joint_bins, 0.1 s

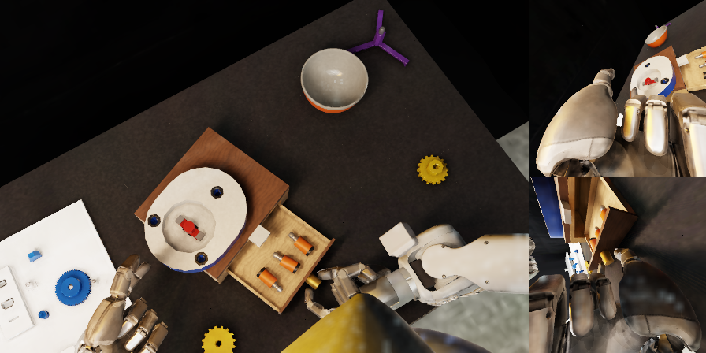R joints 11 -65 29 108 117 -34 -28, 262 -94 33, 73 51 -45, 34 -84 -42, 31, tips -45 -73 196, -41 -114 198, -22 -78 99, -2 -81 93, 16 -87 81. L joints 60 -79 10 129 34 -34 -12, 390 127 218, 53 -85 -1, -1 0 -100, 54, tips -49 65 193, -48 133 199, -20 79 100, 0 81 94, 18 85 83. Camera 222 31 955, 26 -15 -95, -50 -86 0

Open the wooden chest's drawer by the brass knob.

128 128 128 128 128 128 128 97 128 128 128 128 128 128 128 128 128 128 128 128 128 128 128 128 128 128 128 128 128 128 148 128 128 128 128 128 128 128 128 128 128 128 128 128 128 128
